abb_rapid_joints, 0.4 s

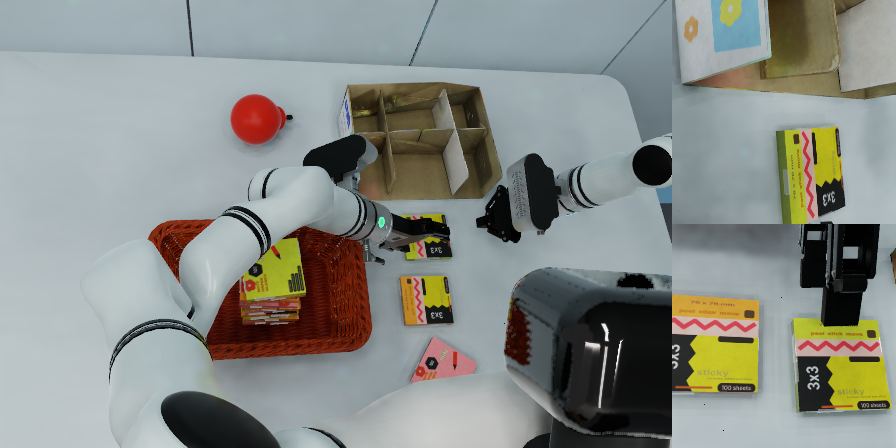R joints 38 84 -137 -65 82 46 -71, 369 -201 60, 16 31 -94, 99 -3 16, 0. L joints -43 -116 120 54 99 44 -194, 333 -87 83, 9 -70 -71, -4 -71 70, 61. Camera 3 205 928, 39 -17 -91, -9 -98 15
T_ROB_R: MoveAbsJ [38.3,84.2,-137.1,-65.0,82.4,45.8,-71.4], vmax, fine, tool0;
T_ROB_R: g_MoveTo 0.0;
T_ROB_L: MoveAbsJ [-42.5,-116.2,120.4,54.3,99.2,43.6,-194.3], vmax, fine, tool0;
T_ROB_L: g_MoveTo 61.4;

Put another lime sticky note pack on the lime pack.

T_ROB_L: MoveAbsJ [-43.2,-112.6,121.8,63.1,103.3,45.5,-204.3], vmax, fine, tool0;
T_ROB_L: g_MoveTo 62.0;
